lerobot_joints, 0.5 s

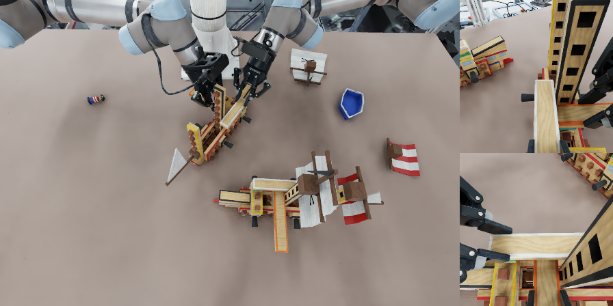R joints 17 -56 101 -66 90 26, 354 16 120, 27 38 -89, 81 -59 -1, 31. L joints -10 -105 -111 -131 -64 -42, 347 102 133, 57 -41 -72, -59 -81 -1, 31. Camera 803 7 704, -42 7 -91, 6 100 5
{"right_j1.pos": 17.4, "right_j2.pos": -56.4, "right_j3.pos": 101.0, "right_j4.pos": -65.8, "right_j5.pos": 89.6, "right_j6.pos": 26.1, "right_grip.pos": 35, "left_j1.pos": -9.5, "left_j2.pos": -105.2, "left_j3.pos": -110.5, "left_j4.pos": -131.1, "left_j5.pos": -63.7, "left_j6.pos": -41.6, "left_grip.pos": 35}

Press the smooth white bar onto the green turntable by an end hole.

{"right_j1.pos": 17.8, "right_j2.pos": -56.6, "right_j3.pos": 100.8, "right_j4.pos": -65.5, "right_j5.pos": 90.0, "right_j6.pos": 25.9, "right_grip.pos": 0, "left_j1.pos": -9.6, "left_j2.pos": -105.2, "left_j3.pos": -110.6, "left_j4.pos": -131.0, "left_j5.pos": -63.7, "left_j6.pos": -41.6, "left_grip.pos": 0}
